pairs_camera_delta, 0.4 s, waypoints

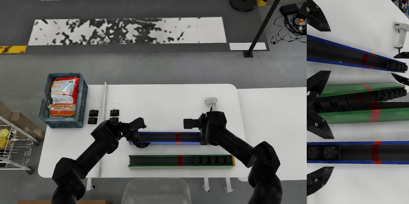R 272 194 1346, 1 44 90, 1 -90 44, 72. L -26 193 1356, 61 23 76, 22 87 -44, 94. Camera 1362, -1 -45 -90

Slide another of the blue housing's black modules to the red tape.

R: position x=+0 y=+0 z=+0 rotation rx=+0.0 ry=-0.1 rz=+0.0 grip=+1 | L: position x=+12 y=+9 z=+13 rotation rx=+0.2 ry=+5.7 rz=+11.6
